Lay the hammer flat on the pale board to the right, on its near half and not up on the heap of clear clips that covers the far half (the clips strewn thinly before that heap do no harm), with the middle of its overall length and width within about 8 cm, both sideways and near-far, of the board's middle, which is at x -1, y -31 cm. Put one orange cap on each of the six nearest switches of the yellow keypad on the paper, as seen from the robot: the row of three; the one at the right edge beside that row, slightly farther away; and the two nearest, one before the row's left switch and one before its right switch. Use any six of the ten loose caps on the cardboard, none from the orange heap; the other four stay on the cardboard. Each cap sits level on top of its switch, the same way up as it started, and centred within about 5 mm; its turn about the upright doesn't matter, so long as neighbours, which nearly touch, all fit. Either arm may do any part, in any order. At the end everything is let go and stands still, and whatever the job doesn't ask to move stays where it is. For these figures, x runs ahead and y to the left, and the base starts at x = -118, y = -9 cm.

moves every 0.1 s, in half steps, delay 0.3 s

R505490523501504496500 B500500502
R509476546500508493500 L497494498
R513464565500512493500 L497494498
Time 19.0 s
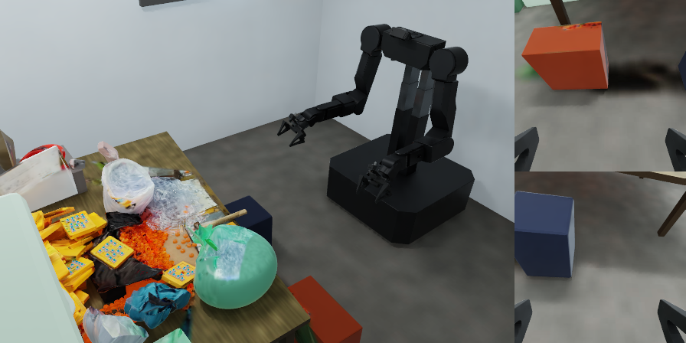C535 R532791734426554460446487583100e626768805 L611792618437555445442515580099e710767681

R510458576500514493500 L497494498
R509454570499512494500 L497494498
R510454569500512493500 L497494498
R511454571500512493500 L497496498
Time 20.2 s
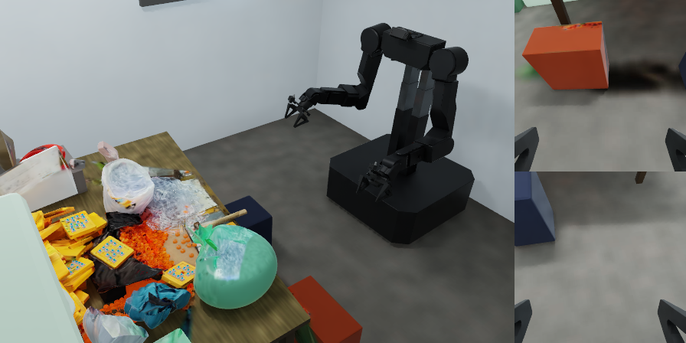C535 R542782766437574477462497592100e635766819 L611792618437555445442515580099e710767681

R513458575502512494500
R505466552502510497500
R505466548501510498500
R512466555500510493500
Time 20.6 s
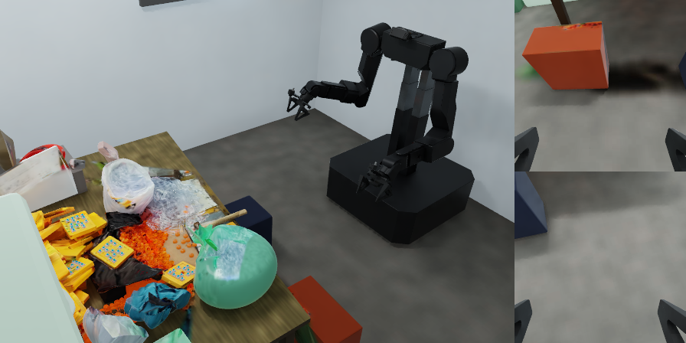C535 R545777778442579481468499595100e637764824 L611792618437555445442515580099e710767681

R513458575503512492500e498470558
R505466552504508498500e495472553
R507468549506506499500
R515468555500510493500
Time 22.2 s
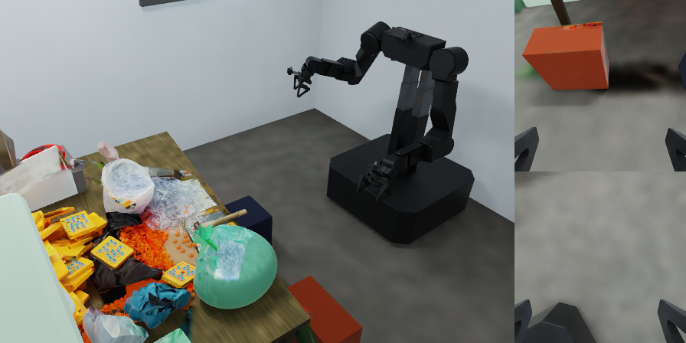C535 R553763813459591494492504600100e635741856 L611792618437555445442515580099e710767681

R504488505499500502500e492460529
R504488508e487448535
R501488508507496500500
R502492494
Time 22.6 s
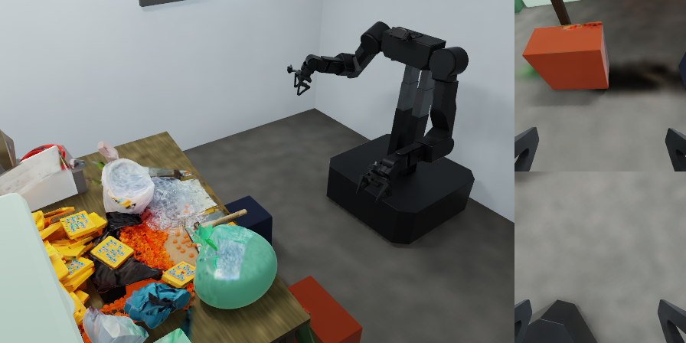C535 R554762816460592496493501600100e634735861 L611792618437555445442515580099e710767681

R503494492
R503496492
R503496492
R503494492
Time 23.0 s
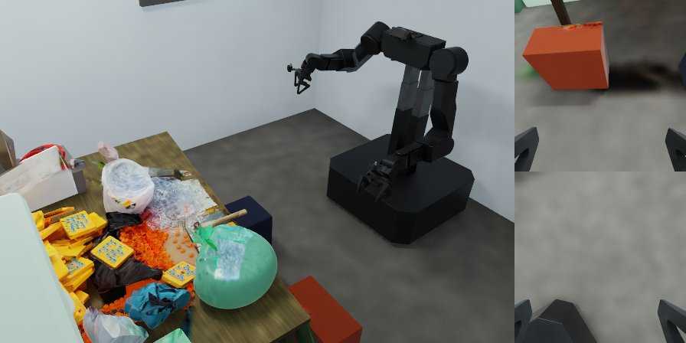C535 R553761818460592498493499600100e633729865 L611792618437555445442515580099e710767681

R502496494
R500498497
hold
hold
B505500504
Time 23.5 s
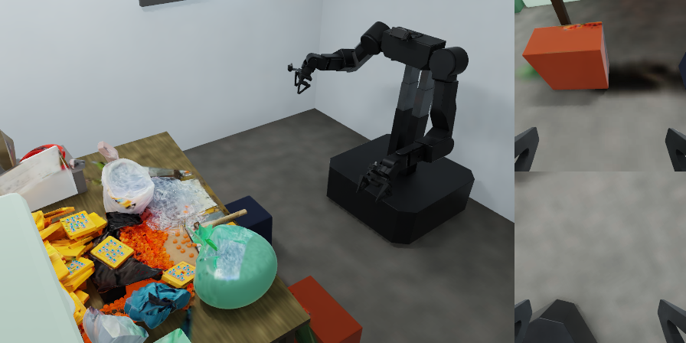C535 R554761817460592497492500600100e632729865 L611792618437555445442515580099e710767681

B510499509
B515499513
B519499516
B520498517
B520498517
B520497517
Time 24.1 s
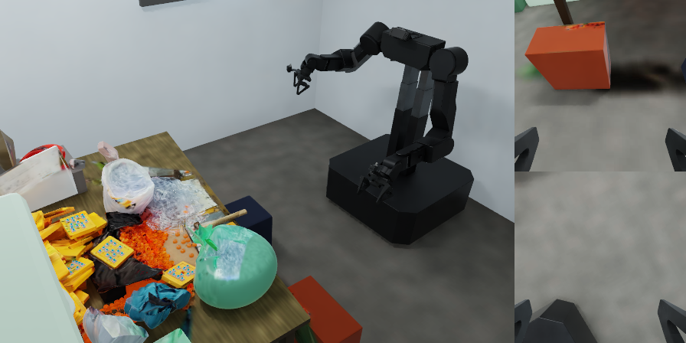C535 R551761813460592496490500600100e629729862 L612792615438555443441515579099e710767680

B520497516
B520497516
B520497517
B520498517
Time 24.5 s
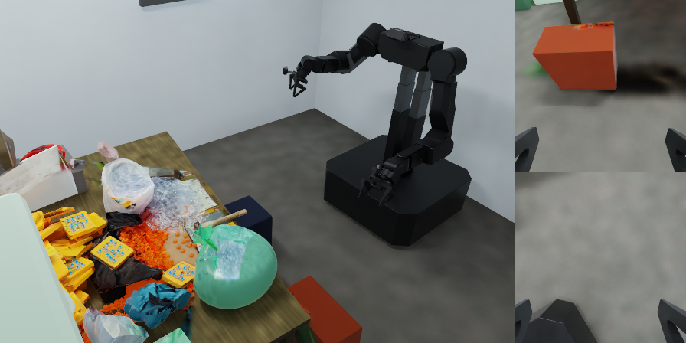C535 R546761807460592495487500599100e623729858 L613792610440555442438515577099e709767678

B520498517
B520498517
B521498516
B521498516
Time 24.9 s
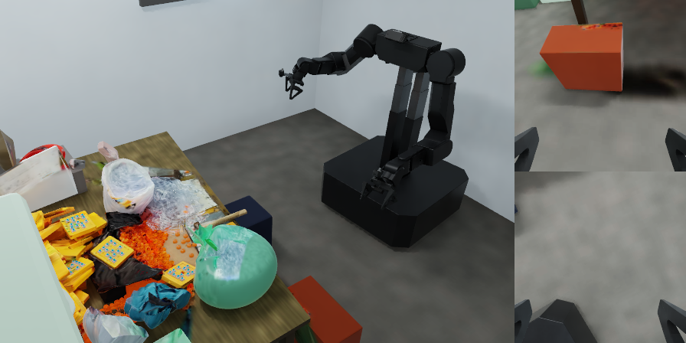C535 R540761798460592494484500599100e614729853 L614792604442555439436515575099e707767676

B521498516
B520498516
B520498517
B520498517
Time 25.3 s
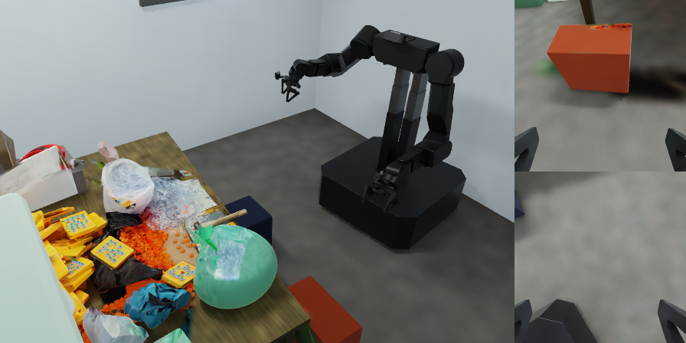C535 R535761792461592493481500598100e608729848 L615792600444555438434515573099e706767674

B520498517
B520498517
B520498516
B520499516
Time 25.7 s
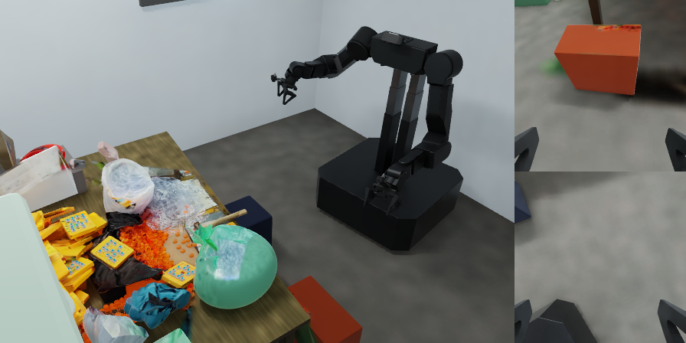C535 R529761783461592491477500597100e600729842 L616792594446555436431515571099e704767672

B520499516
B520499517
B520499517
B520499517
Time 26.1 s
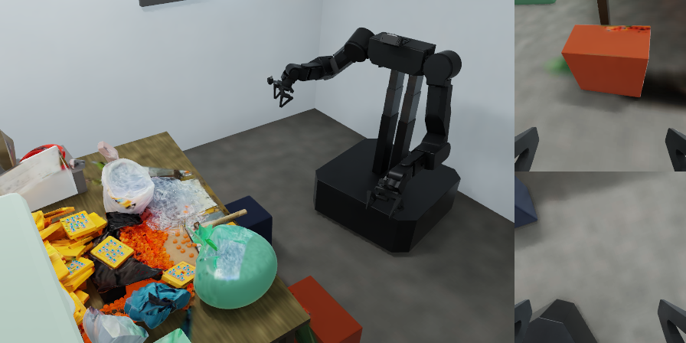C535 R525761776461592490475500597100e594729837 L617792590448555434429515569099e703767670

B520499516
B521499516
B521499516
B521499517
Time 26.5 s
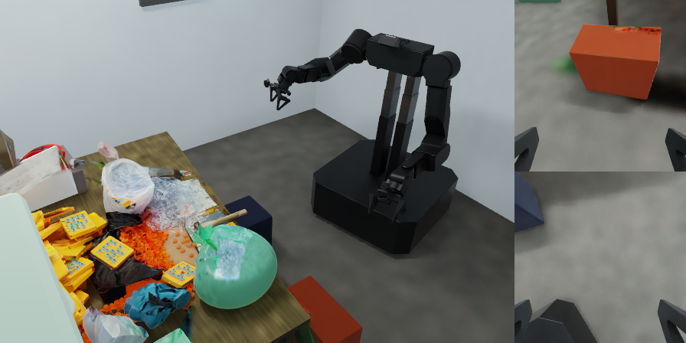C535 R521761768462592489471500596100e588729831 L619792585450555433427515566099e702767668

B521499517
B520499517
B520499516
B520498516
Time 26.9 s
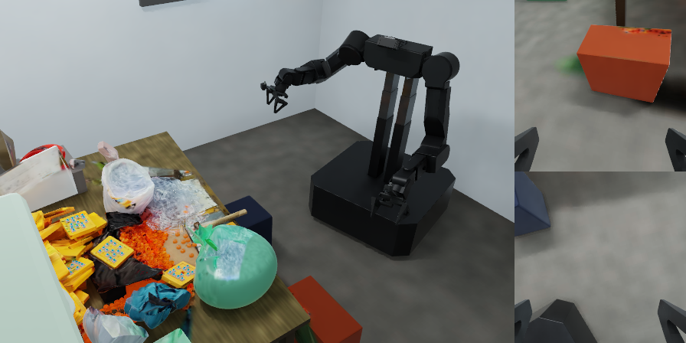C535 R516761758462592487468500595100e581729824 L621792579453555431424515564099e701767665

B520498517
B520498517
B520499517
B520499517
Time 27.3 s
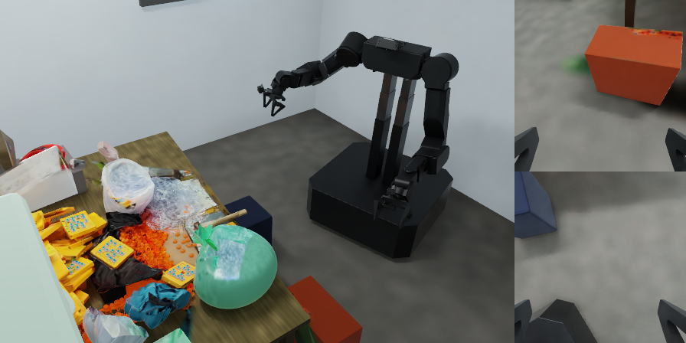C535 R512761750462592486465500594100e575729818 L623792575455555429422515561099e700767663

B521499516
B521499516
B521499516
B521499517
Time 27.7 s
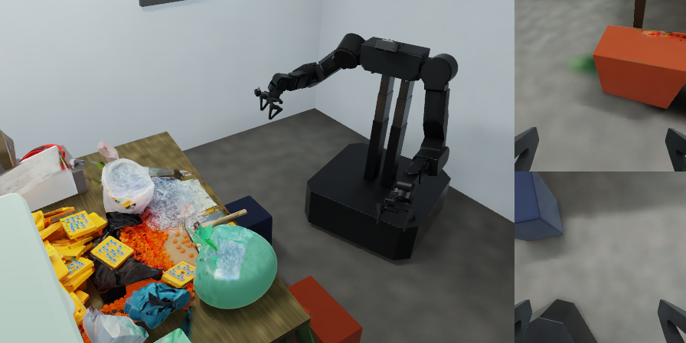C535 R509761743463592485462500593100e570729812 L625792570457555428420515559099e700767661

B520499517
B520499517
B520499517
B520498516
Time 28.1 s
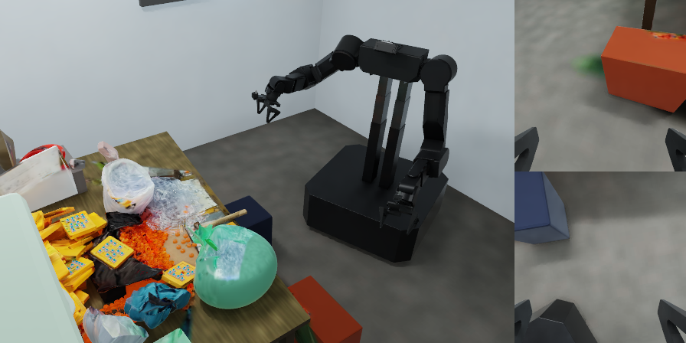C535 R505761733463592484459500591100e563729805 L627792565460555427418515556099e699767658

B520498516
B520498516
B521499516
B521499517
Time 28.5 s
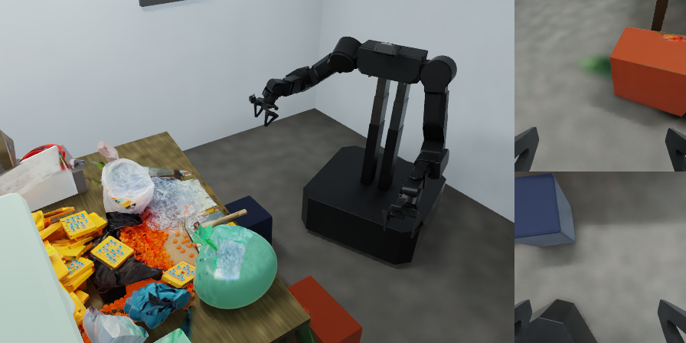C535 R503761725464592483456500590100e559729799 L630792561462555425417515553099e698767656

B521499517
B521499517
B520499517
B520499516
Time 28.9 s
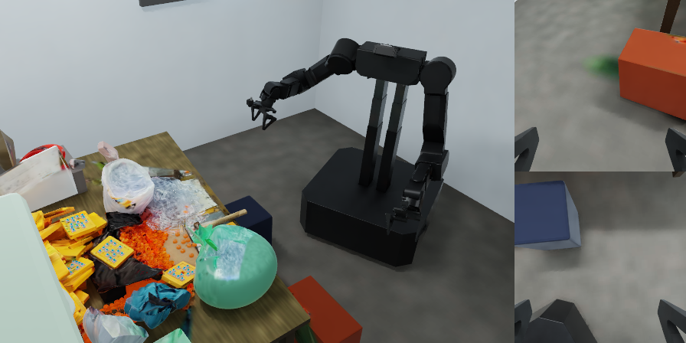C535 R500761715465592481453500588100e553729791 L632792556465555424415515550099e697767653

B520498516
B520498516
B520498517
B521499517
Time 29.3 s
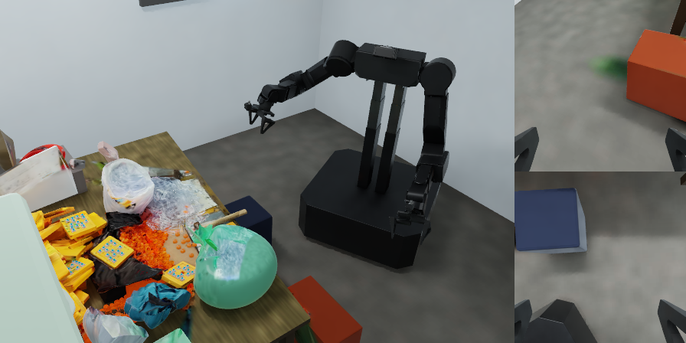C535 R497761706465592480450500587100e548729783 L635792551467555423413515547099e697767651

B521499517
B521499517
B520499516
B520498516
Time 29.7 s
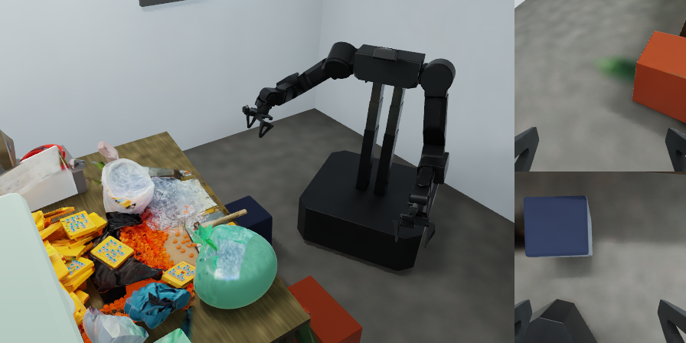C535 R495761698466592479447500585100e544729777 L638792547470555422412515545099e697767649

B520498516
B520498516
B521498517
B521499517
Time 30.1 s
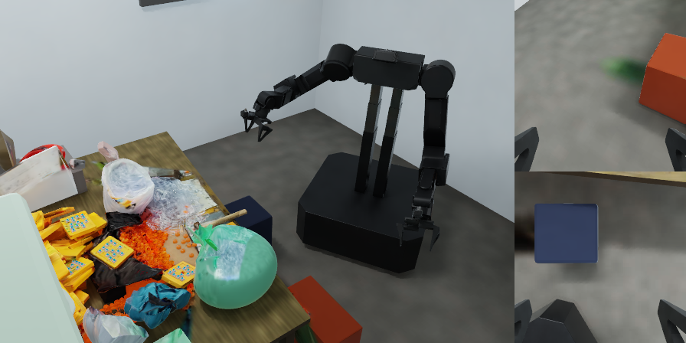C535 R494761689466592478445500583100e539729769 L641792543472555421411515542099e696767646

B521499517
B521499517
B520498517
B520498516
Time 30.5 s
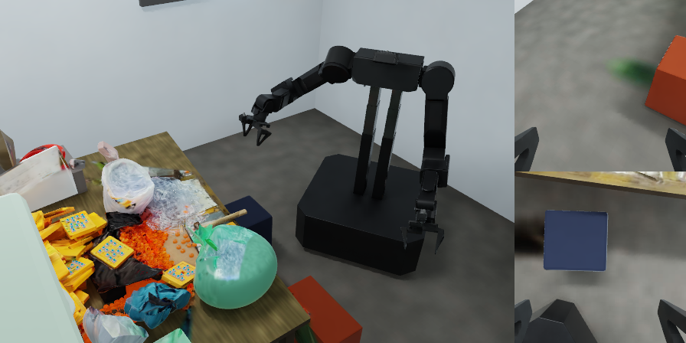C535 R492761680467592477442500581100e535729762 L644792539475555420409515539099e696767644

B520498516
B520498516
B521499516
B521499517
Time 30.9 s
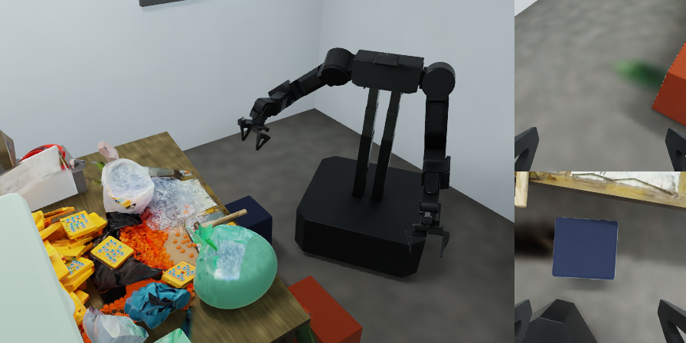C535 R491761669468592476439500579100e531729753 L648792534478555419408515536099e696767641

B521499517
B521498512
B520497507
B520497503
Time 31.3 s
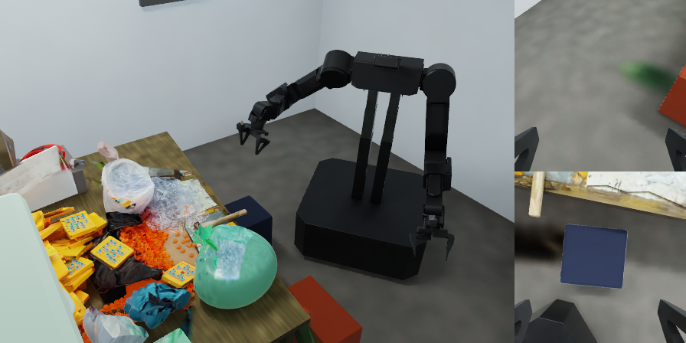C535 R490761661469592475437500578100e527729746 L651792530480555419407515533099e696767639

B520496501
B520496501
B520496501
B520496500
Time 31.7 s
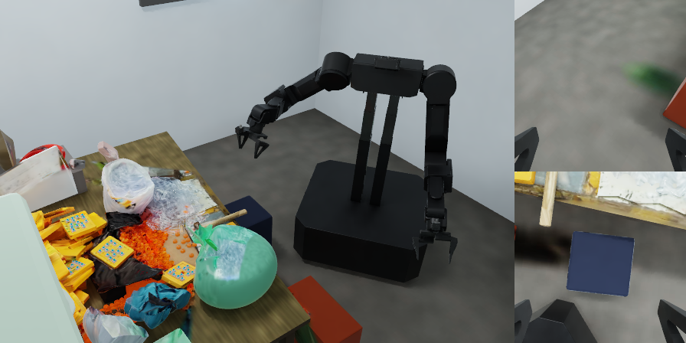C535 R488761654469592474436500576100e524729739 L651792526481555418406515532099e695767635

B520497500
B521497501
B521497500
B521496500
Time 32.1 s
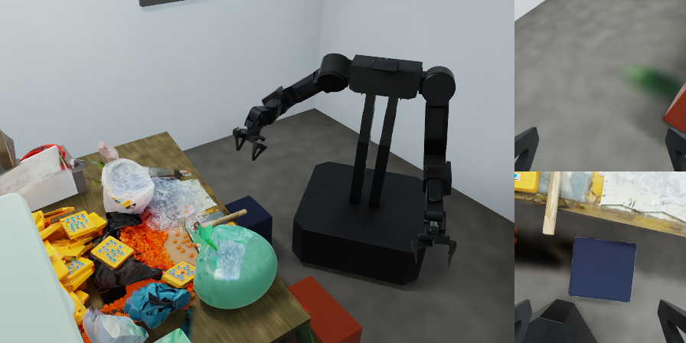C535 R486761650469592474436500576100e522729735 L649792522481555418406515532099e692767631

B521496501
B520496500
B520496500
B520496500
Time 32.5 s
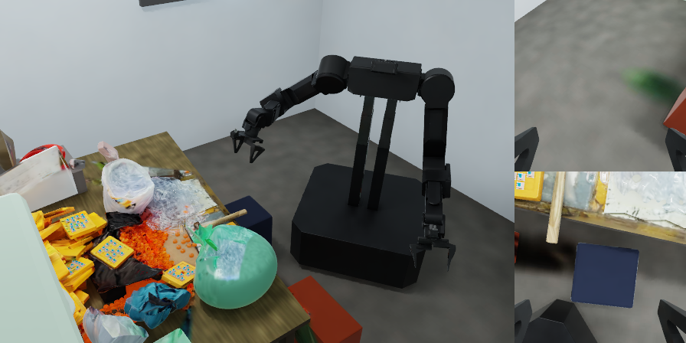C535 R483761645469592474436500576100e519729730 L646792517481555418406515531099e690767626

B520496500
B520496500
B520497500
B520497500
